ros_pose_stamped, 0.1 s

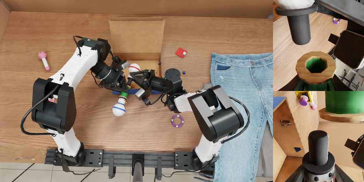R 332 31 132, 36 92 -17, 8 15 99, 29. L 259 63 150, -36 -62 -70, -22 -67 71, 23. Camera -8 6 910, 33 1 -94, 3 -100 0
right_pose: {position: {x: 0.3323, y: 0.0309, z: 0.1316}, orientation: {x: 0.150, y: 0.749, z: 0.636, w: 0.111}}
right_gripper: {position: 0.0294}
left_pose: {position: {x: 0.2591, y: 0.0627, z: 0.1502}, orientation: {x: 0.904, y: -0.175, z: -0.126, w: 0.369}}
left_gripper: {position: 0.0234}

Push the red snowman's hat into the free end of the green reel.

right_pose: {position: {x: 0.3268, y: 0.0324, z: 0.1477}, orientation: {x: 0.135, y: 0.741, z: 0.645, w: 0.129}}
right_gripper: {position: 0.0186}
left_pose: {position: {x: 0.2589, y: 0.0627, z: 0.1501}, orientation: {x: 0.904, y: -0.176, z: -0.126, w: 0.369}}
left_gripper: {position: 0.0124}
